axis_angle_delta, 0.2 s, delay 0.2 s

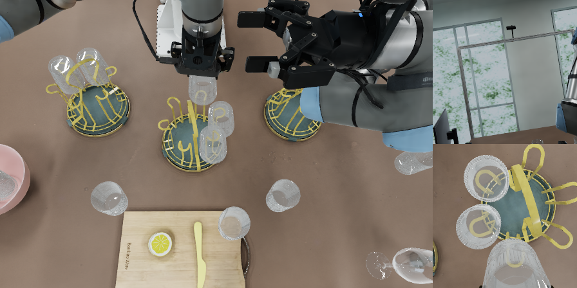R 388 18 247, -8 3 -100, -15 -99 -2, 66. L 566 53 542, -1 -100 0, -99 1 -15, 88. Camera 834 -16 815, -40 9 -91, 7 100 7

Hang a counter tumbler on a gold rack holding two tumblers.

right position: 0.0 -0.1 -3.5; rotation: -0.47 0.21 -0.86 0.2; gripper: 2.6
left position: 0.0 0.0 0.0; gripper: 8.7
